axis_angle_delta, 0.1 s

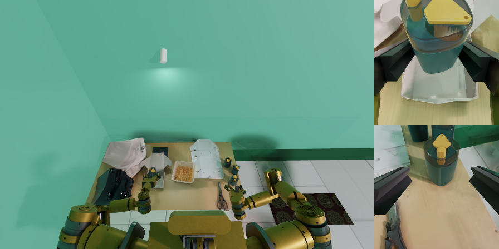R 427 -341 87, 74 -21 -64, -27 -96 -1, 79. L 505 291 122, 71 5 -71, 6 -100 -1, 58. Camera -117 34 1333, 69 -1 -72, -1 -100 0

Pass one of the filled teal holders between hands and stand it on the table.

right position: 2.3 -0.8 -1.9; rotation: -0.87 0.22 -0.45 0.3; gripper: 8.0
left position: 0.0 -0.3 -1.5; rotation: -0.72 -0.03 -0.69 0.8; gripper: 1.6
